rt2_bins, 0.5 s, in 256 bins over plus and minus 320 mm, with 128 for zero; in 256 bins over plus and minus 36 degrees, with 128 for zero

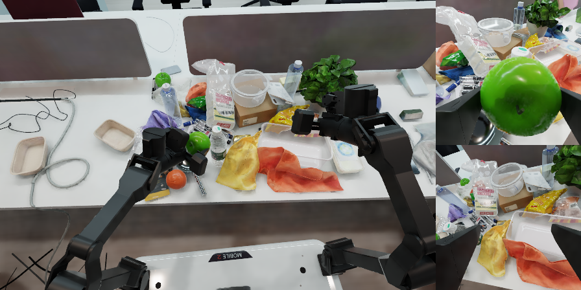R 339 -237 334, 75 25 -61, 6 -95 -31, 85. L 357 92 229, 64 -64 -43, -69 -72 4, 74. Camera -80 45 876, 55 -3 -83, -8 -100 -2

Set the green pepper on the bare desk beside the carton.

0 119 145 143 167 132 141 1 121 108 145 61 112 117 57
